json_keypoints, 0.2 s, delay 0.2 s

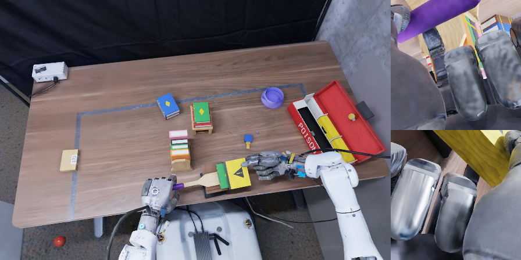R 387 -146 117, -10 99 -6, -28 3 96, 28, tips -51 -147 238, -49 -185 239, -25 -147 137, -3 -149 134, 15 -155 126. L 349 105 115, 28 -19 -94, 96 11 26, 15, tips -67 155 224, -70 181 226, -35 153 129, -16 156 127, 5 164 120. Camera 117 77 1038, 43 -8 -90, -18 -98 0
{"right": {"points": [399.7, -264.8, 123.7, 394.0, -146.3, 93.8, 380.5, -145.0, 139.4], "thumb": [-51.1, -146.9, 238.4], "index": [-49.2, -184.8, 239.3], "middle": [-24.5, -146.6, 136.6], "ring": [-3.3, -148.8, 133.8], "little": [14.9, -154.9, 126.1]}, "left": {"points": [315.8, 127.8, 227.7, 365.8, 107.2, 119.2, 332.5, 103.3, 110.1], "thumb": [-66.8, 155.1, 224.2], "index": [-69.7, 180.9, 226.3], "middle": [-34.6, 152.9, 128.6], "ring": [-15.7, 155.6, 126.9], "little": [5.1, 163.9, 119.7]}}

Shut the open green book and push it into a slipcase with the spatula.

{"right": {"points": [399.7, -265.4, 123.4, 390.1, -146.6, 106.7, 384.4, -146.0, 125.8], "thumb": [-51.0, -146.9, 238.4], "index": [-49.3, -185.2, 239.4]}, "left": {"points": [317.0, 113.6, 230.6, 360.4, 91.5, 120.5, 341.3, 89.2, 115.2], "thumb": [-67.0, 154.6, 224.4], "index": [-69.4, 180.4, 226.2]}}
